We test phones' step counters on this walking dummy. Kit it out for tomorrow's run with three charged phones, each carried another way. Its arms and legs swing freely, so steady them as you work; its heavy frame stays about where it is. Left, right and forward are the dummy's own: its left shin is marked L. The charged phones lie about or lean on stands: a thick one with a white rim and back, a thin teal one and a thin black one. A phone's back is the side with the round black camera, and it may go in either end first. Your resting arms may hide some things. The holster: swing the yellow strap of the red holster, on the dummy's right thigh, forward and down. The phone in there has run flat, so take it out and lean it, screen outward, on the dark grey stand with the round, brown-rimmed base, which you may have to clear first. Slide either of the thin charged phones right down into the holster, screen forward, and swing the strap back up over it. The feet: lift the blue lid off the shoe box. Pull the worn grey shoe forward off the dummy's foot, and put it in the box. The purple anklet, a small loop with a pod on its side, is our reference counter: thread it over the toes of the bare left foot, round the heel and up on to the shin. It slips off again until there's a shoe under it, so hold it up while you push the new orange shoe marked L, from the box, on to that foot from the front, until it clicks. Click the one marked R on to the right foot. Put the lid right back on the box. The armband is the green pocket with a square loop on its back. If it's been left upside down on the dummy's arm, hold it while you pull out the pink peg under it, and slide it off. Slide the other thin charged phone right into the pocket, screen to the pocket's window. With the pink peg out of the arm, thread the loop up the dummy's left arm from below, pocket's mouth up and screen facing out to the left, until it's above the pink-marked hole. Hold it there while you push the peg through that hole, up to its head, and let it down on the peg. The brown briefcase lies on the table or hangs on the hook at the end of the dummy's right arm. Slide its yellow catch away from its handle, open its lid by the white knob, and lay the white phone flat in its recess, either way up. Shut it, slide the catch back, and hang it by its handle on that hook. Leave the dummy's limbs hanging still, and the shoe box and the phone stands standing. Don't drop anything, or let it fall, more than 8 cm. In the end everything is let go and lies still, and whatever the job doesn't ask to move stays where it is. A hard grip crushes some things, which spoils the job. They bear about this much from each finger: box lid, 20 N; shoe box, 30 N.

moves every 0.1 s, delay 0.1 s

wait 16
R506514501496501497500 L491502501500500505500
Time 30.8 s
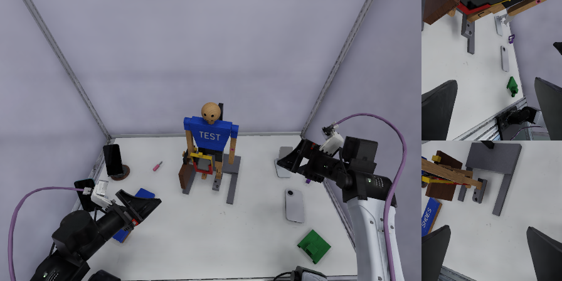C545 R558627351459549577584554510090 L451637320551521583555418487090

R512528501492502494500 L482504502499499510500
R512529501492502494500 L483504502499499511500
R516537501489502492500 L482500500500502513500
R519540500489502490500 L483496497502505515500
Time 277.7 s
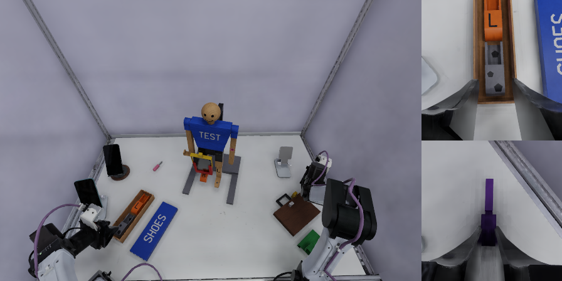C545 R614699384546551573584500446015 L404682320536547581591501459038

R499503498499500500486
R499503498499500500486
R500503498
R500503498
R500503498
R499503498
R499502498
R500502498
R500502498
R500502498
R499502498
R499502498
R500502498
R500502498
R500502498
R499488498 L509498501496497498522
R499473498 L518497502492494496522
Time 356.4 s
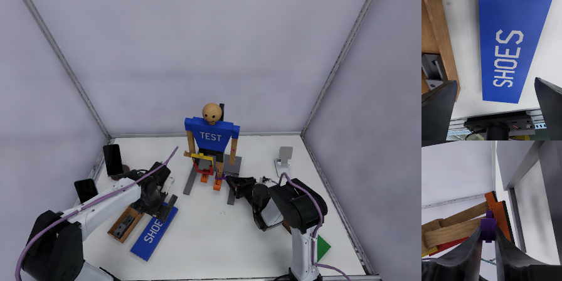C545 R513687377456516588497598480015 L438686330494599514593510465090

R504495504 L509509480483505495500
R504495504 L511509481484504495500
R504495504 L513508482486504494500
R504495503 L516508483487503493500
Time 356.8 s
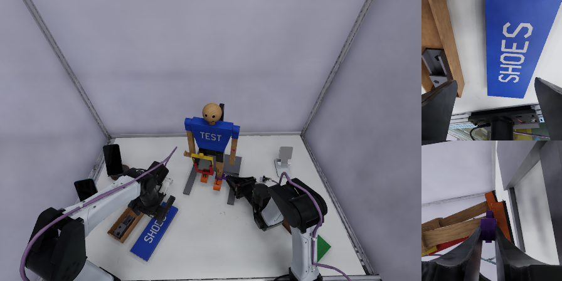C545 R513687378455516588498598481015 L436687329492599509592510463090

R503495503502502501519 L517508484488503493500
R502495502502501501519 L517508484488503493500
R502495502501501501518 L517508484488503493500
R503498502 L516507486490503493500
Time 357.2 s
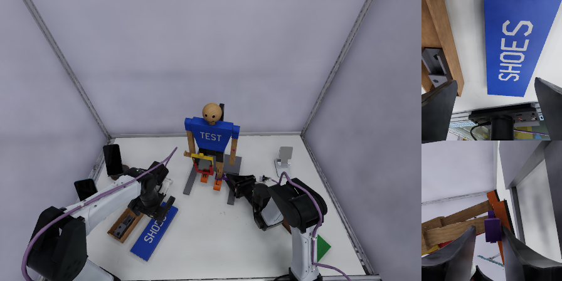C545 R512686378454514588498598483032 L436687328493600506592509462090

R504501501 L515504488492502494500
R503501501 L513501492496501494500
R503501501 L510499495497501495500
R503501501 L507500497499501497500
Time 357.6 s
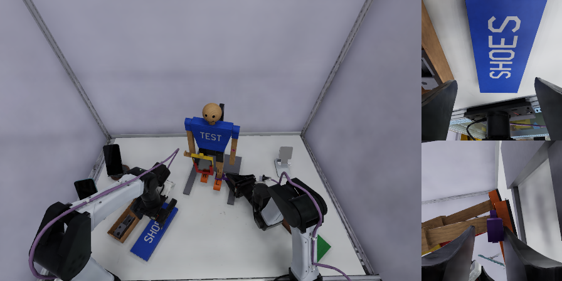C545 R512685378454514588497599483034 L438688326497600500592503461090

R503501500 L503500499
R503501500
R502501500
R502501500
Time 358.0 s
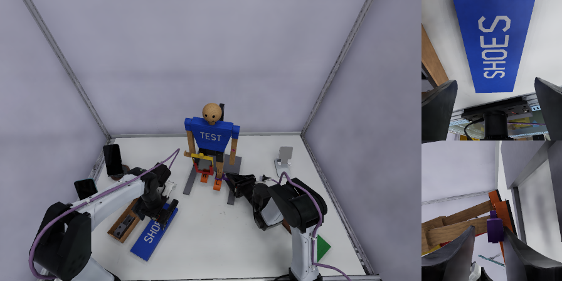C545 R512685378454514588497599483034 L440688325499600498592500460090

hold
hold
hold
hold
hold
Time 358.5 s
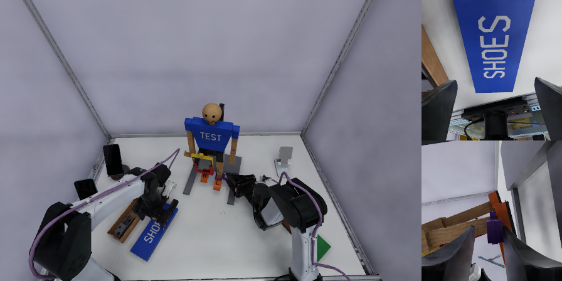C545 R513685378455514588497599483034 L440688325499600498592500460090

hold
hold
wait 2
R507497486
R513494473
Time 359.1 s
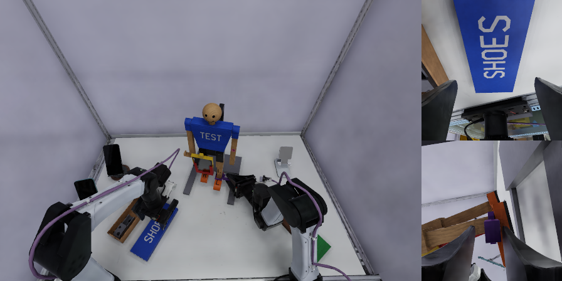C545 R513686378455515588497598482034 L440688325499600498592500460090

R513493473
R515487474500498499512
R518484475498496497512
R519487473495495496509
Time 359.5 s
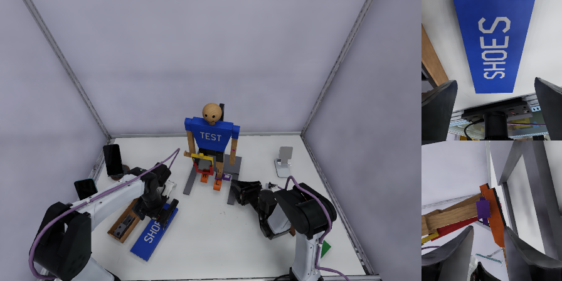C545 R519686369457520588498597477041 L440688325499600499592500460090

R522496471490493492500
R522509468483491489500
R518520470481491489500
R519524466478490488500
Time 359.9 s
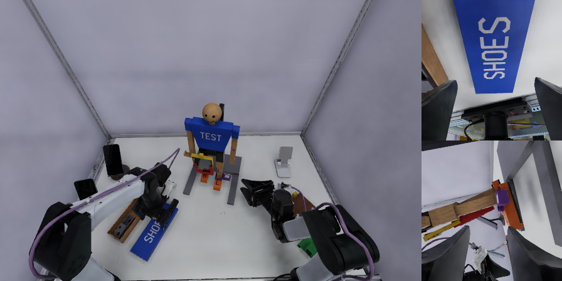C545 R529677363458523588501597475046 L440688325499600499592500460090

R519531462474488488500
R517531464475489489500
R519522464476488489500
R518517464476487489500
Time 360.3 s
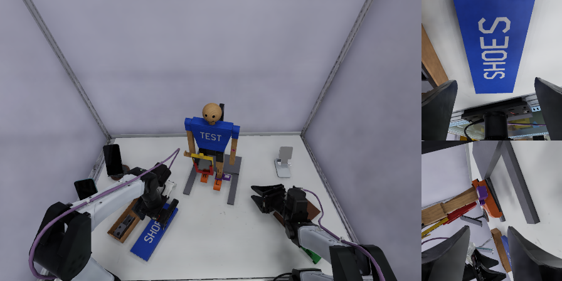C545 R539681355459542581511590459046 L440688325499600499592500460090

R516513468479488491500
R518512464478488491500
R518513459476487491500
R516511463479488493500
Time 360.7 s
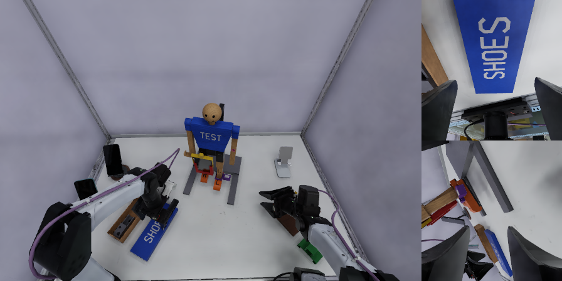C545 R547682348461559571521580444046 L440688325499600499592500460090

R518507462480487493500
R518506459479486493500
R515504464481487494500
R517503463480487494500
